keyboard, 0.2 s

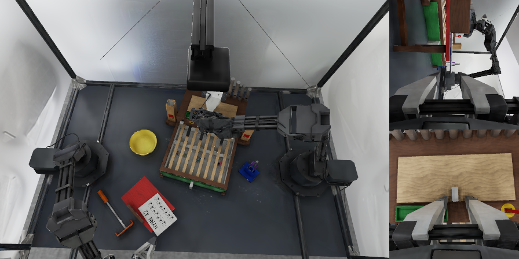R 85 872 479, 18 78 60, 96 -1 -28, 30. L -117 903 1, 49 2 87, 0 -100 2, 31. Camera 998, 2 90 43, 100 -2 0

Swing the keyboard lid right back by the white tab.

L> x1
